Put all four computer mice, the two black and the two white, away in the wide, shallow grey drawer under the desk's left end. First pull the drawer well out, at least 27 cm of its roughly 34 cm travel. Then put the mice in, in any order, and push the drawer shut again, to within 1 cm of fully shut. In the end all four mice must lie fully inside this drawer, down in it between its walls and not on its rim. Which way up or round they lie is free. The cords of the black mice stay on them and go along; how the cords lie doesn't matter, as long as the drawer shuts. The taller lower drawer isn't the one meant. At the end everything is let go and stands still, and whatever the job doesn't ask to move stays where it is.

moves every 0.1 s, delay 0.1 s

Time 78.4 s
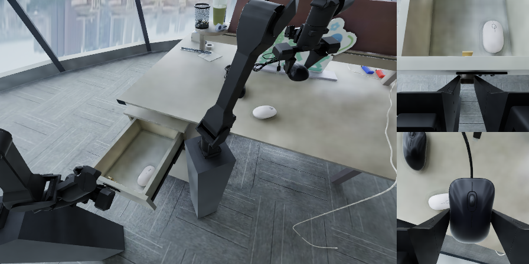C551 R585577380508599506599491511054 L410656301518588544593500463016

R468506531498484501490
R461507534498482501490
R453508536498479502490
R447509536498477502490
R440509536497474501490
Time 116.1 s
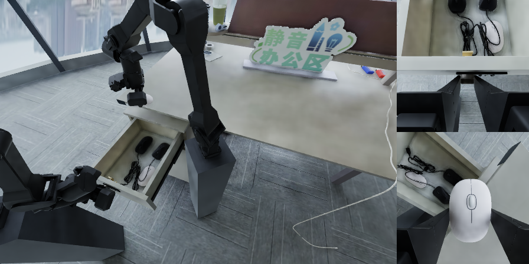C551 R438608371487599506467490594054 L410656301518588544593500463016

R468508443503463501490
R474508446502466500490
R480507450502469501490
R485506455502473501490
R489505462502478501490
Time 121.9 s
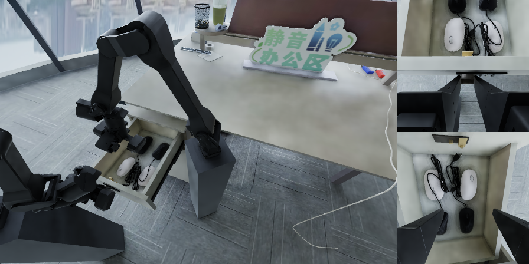C551 R426634336483599497409486538076 L410656301518588544593500463016

R523452517
R523451517500500500505
R523451518
R523451517500500501505
R523451517
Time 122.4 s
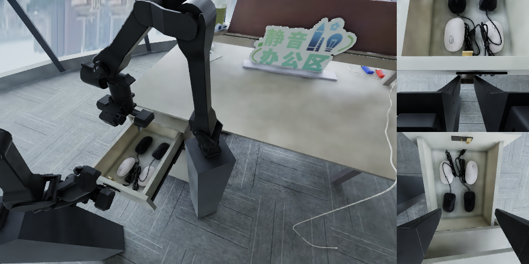C551 R438610345484599497408486538083 L410656301518588544593500463016

R513470510
R504490504
hold
hold
hold
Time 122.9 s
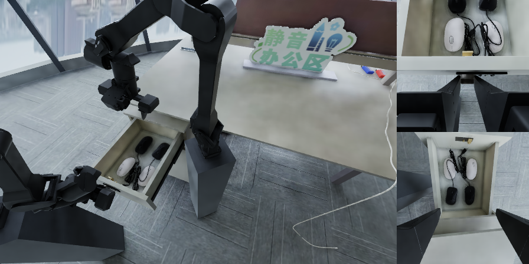C551 R442600348483599496408486537085 L410656301518588544593500463016

hold
L502500506
L503500512
L505499515501499499490
L504499514502499500490
L505499515502499501490
L506499516
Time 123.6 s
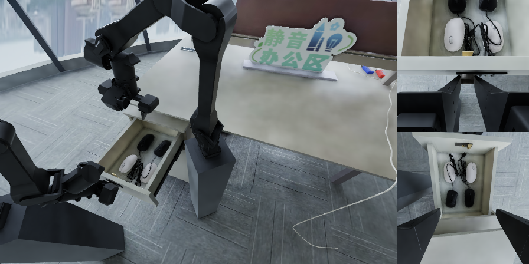C551 R442600348483598496408486537085 L412656306518588545593500463016

L506499516502500500490
L505499513
L505499513502501499490
L506499515
L506499516502500499490
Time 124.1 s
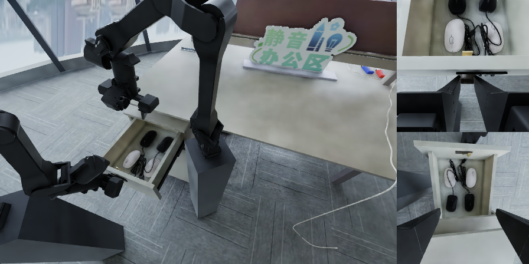C551 R442600348483598496408485537085 L414656312519587546593500462016

L506498516
L505499515502500500490
L506498516
L506498515502499500490
L505499514
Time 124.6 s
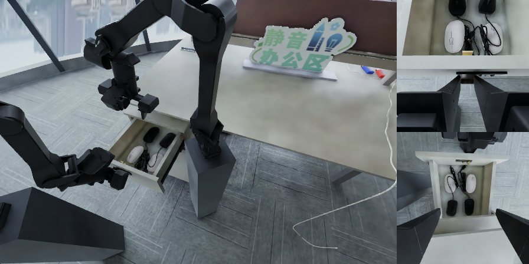C551 R442600348483598496408485537085 L417656319519586547593500462016

L506498514
L506498515501501498490
L506499516501502496490
L506498516502502497490
L506497516502499500490
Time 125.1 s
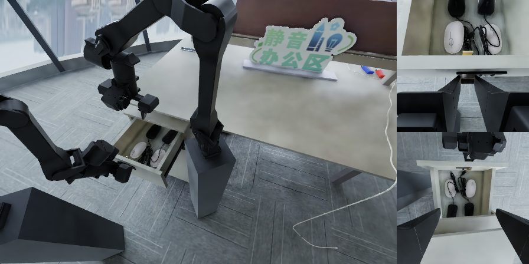C551 R442600348483598496408485537085 L419656326522585548592498462015

L506497516502496502490
L506498516503497502490
L506498515503499500490
L506497516501502497490
L506497517501502497490
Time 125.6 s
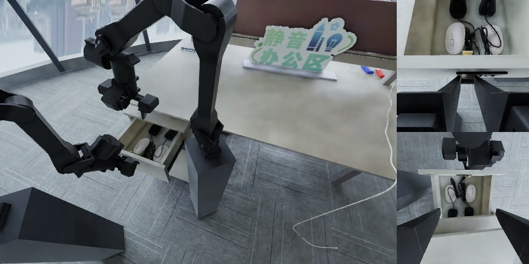C551 R442600348483598496408485537085 L422656332520584550593500463015

L506498517
L506498517503497502490
L506497517504497502490
L507497516504498500490
L506498516502502497490
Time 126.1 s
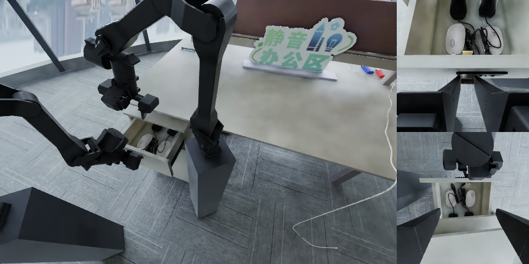C551 R442600348483598496408485537085 L424656339519583552593501463016

L506498515501503497490
L506498515
L506498515502498501490
L506498517503498501490
L507498516503499500490
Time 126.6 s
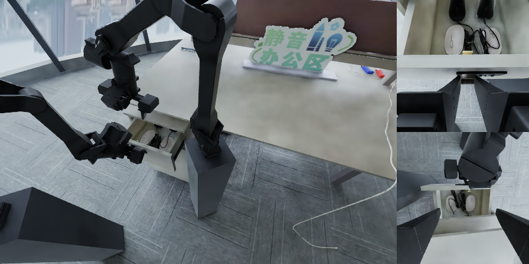C551 R442600348483598496408485537085 L427656346522582553593500462015

L506498516502501498490
L506498516502501497490
L507498516502501498490
L506498515502498500490
L505498515502496501490
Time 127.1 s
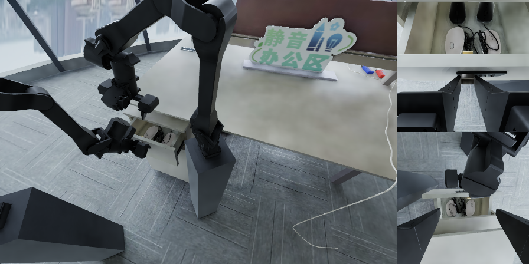C551 R442600348483598496408485537085 L430656353523580555593499462015

L506499515502497501490
L507498515502501498490
L504499509
L501499504
L501499502
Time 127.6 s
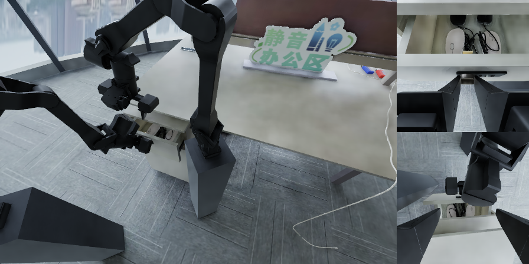C551 R442600348483598496408485537085 L432656358523579557593500463015

L501499502
L501498502
L501499501
L500499501
R504497504
R507495508
R509493511
R508493511
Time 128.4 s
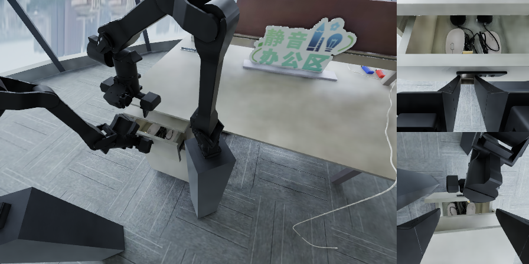C551 R444599350483598496408486538085 L432656358523579557593500463015

R508494510
R508494511
R508493511
R505495507
R505495507
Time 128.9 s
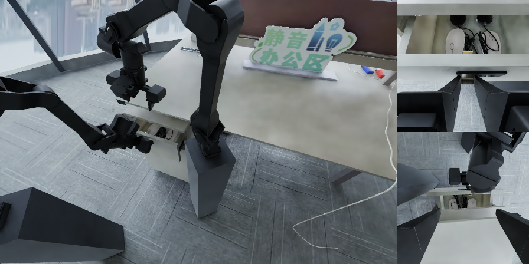C551 R448596355483598496408486538085 L432656358523579557593500463015

R507495508
R509494511
R509493511
R508493510
R507493510
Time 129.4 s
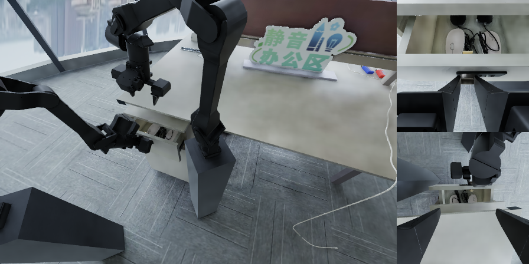C551 R451593360483598496409486538085 L432656358523579557593500463015

R507494510
R506496507
R505497506
R505496506
R505495507
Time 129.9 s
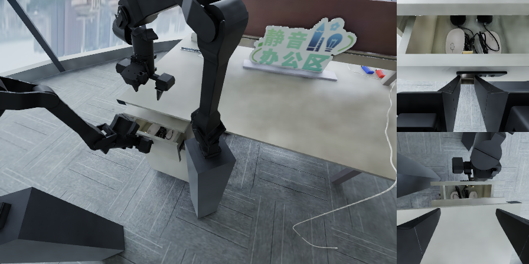C551 R454591364482598496409485538085 L432656358523579557593500463015

R505496506
R504496506
R504497505
R503497504
R502498504
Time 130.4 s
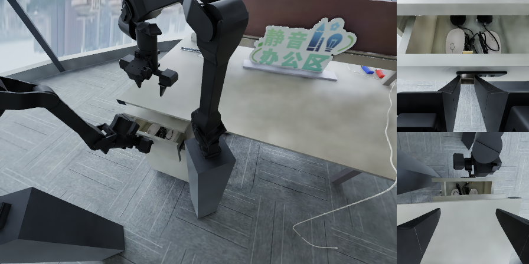C551 R457589366482598496409485538085 L432656358523579557593500463015

R503498505
R503498504
R502498503
R502498503
R503498503
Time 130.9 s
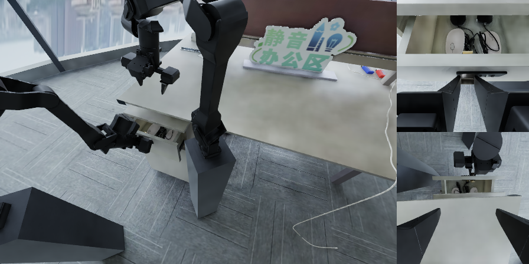C551 R458588368482598496409485538085 L432656358523579557593500463015

R503498504
R503498504
R502498503
R502498503
R502498504
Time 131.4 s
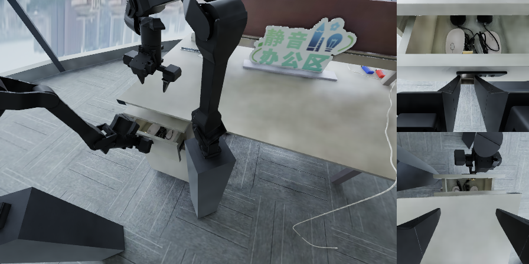C551 R459587370482598495409485538085 L432656358523579557593500463016

R502499503
hold
hold
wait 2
L503500505502500500490
L505500511503500500490
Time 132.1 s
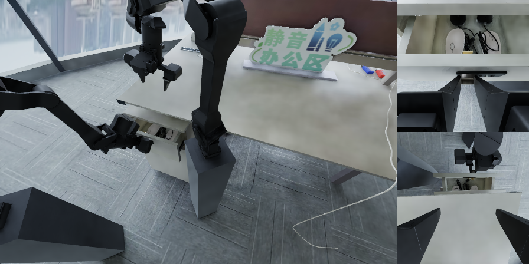C551 R460587371482598495409485538085 L432656359523579557593500463016

L506499514503501500490
L507499514
L506500513502501500490
L506499512502501499490
L505499510501501498490
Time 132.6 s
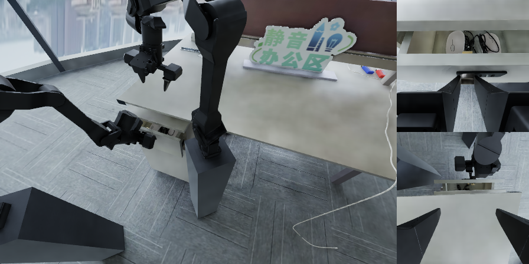C551 R460587371482598495409485538085 L435656365524576560593501463016

L505500508
L505500508501501499490
L504500507
L503500506501499500490
L503500505500498501490
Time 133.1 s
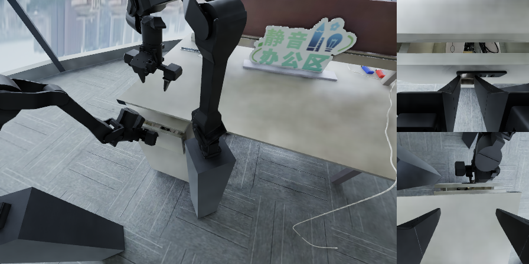C551 R460587371482598495409485538085 L436656370525575561593500463015

L504500504
L504499504501501498490
L504499504502503495490
L502501504501502497490
L503501503
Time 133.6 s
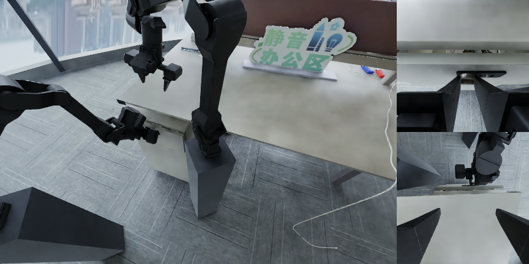C551 R460587371482598495409485538085 L438656373527573563593498462015

L503500503500500501490
L502500503
L503500503
L502501503501500500490
L503500503
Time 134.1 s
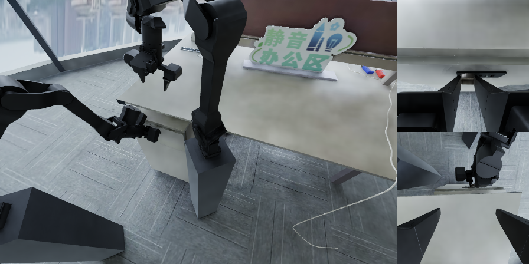C551 R460587371482598495409485538085 L438656375526573563593499463016

L503501503
L502501503501501500490
L503501501
hold
hold
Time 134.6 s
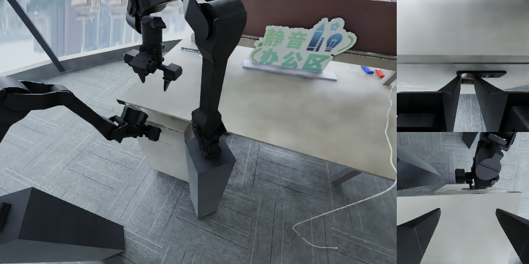C551 R460587371482598495409485538085 L439656376526572564593499463016

hold
L501501499
hold
hold
L501501498
L502500498
hold
L501501499
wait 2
L502500499
hold
L500500498500500499522
L500500497500500499522
L493488479499501500536
L485477463499500501516
L481470456500500501525
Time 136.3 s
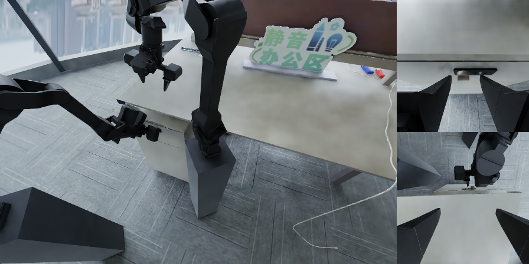C551 R460587371482598495409485538085 L439652372529571564592497461050

L482470457500500501515
L481470457500500501525
L482471457499499501514
L488484473499499501508
L494496491
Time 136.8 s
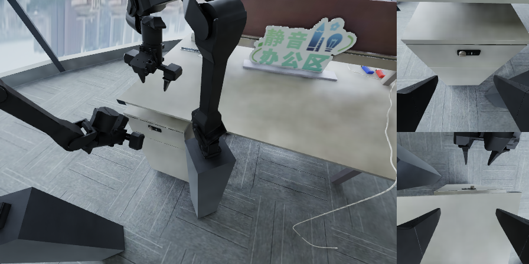C551 R460587371482598495409485538085 L431636352529571564592497462087

L497502500
L497502499
L498502499
L498501499
L499501499
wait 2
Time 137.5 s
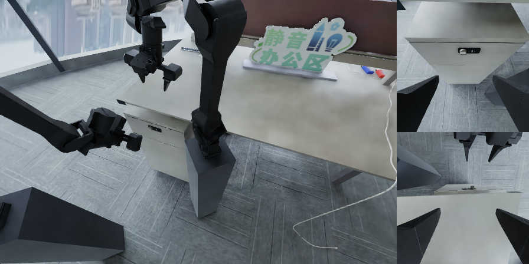C551 R460587371482598495409485538085 L430636351528572564593498462085

hold
hold
hold
hold
hold
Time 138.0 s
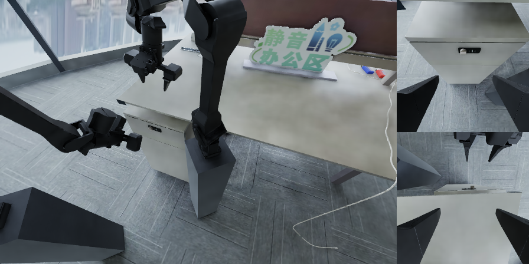C551 R460587371482598495409485538085 L430636351528572564593498462085

hold
hold
hold
hold
hold
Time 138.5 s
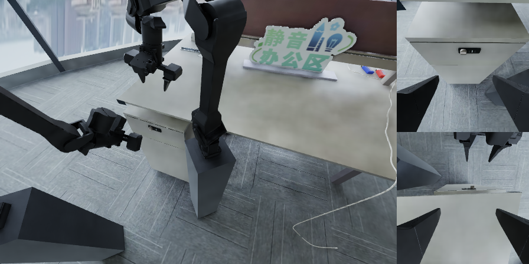C551 R460587371482598495409485538085 L430636351528571564593498462085

hold
hold
hold
hold
hold
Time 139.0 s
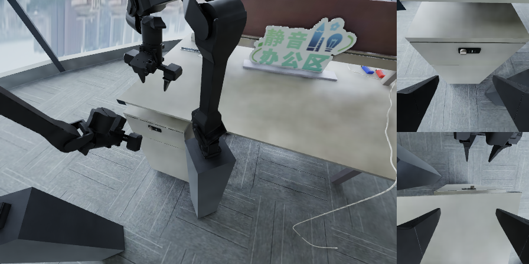C551 R460587371482598495409485538085 L430636351528571564593498462085

done
